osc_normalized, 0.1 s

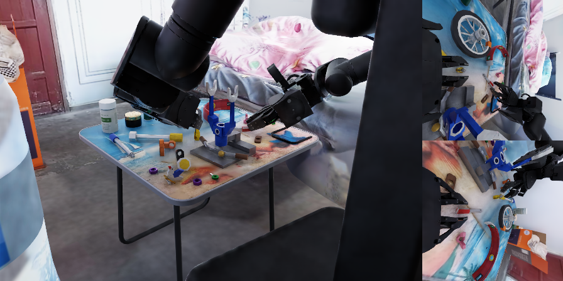R 403 -181 26, 56 62 -55, 74 -68 -1, 30. L 464 4 62, 10 -81 -58, -99 -12 0, 26. Camera -349 657 461, 69 -61 -40, -66 -75 0

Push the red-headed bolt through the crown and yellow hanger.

[0.006, 0.007, -0.006, 0.000, 0.000, 0.000, 0.42, -0.002, -0.008, -0.006, 0.000, 0.000, 0.000, 0.50]
